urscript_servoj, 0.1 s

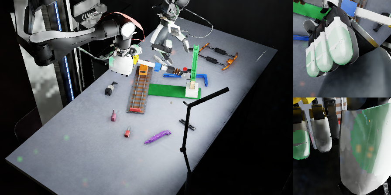R joints 4 -83 64 2 -95 74, 335 30 177, 24 80 -55, 16 53 83, 45, tips 33 107 74, 35 38 80, 22 75 8, 38 73 -4, 53 71 -16. L joints 1 -60 72 -32 79 -150, 465 161 162, 60 23 -77, -56 -56 -60, 66, tips 23 -118 81, 24 -27 85, 19 -74 16, 36 -73 4, 52 -73 -7. Camera 999 -866 1044, -40 59 -70, 83 56 0
servoj([0.0636, -1.4480, 1.1083, 0.0353, -1.6551, 1.2952]) # right
rq_move(135) # right
set_thumb([0.033, 0.107, 0.074]) # right
set_index([0.035, 0.038, 0.080]) # right
set_middle([0.022, 0.075, 0.008]) # right
set_ring([0.038, 0.073, -0.004]) # right
set_little([0.053, 0.071, -0.016]) # right
servoj([0.0153, -1.0414, 1.2577, -0.5620, 1.3785, -2.6260]) # left
rq_move(77) # left
set_thumb([0.023, -0.118, 0.081]) # left
set_index([0.024, -0.027, 0.085]) # left
set_middle([0.019, -0.074, 0.016]) # left
set_ring([0.036, -0.073, 0.004]) # left
set_little([0.052, -0.073, -0.007]) # left

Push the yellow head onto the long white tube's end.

servoj([0.0654, -1.4565, 1.1177, 0.0348, -1.6552, 1.2890]) # right
rq_move(181) # right
rq_move(62) # left
set_index([0.024, -0.027, 0.084]) # left
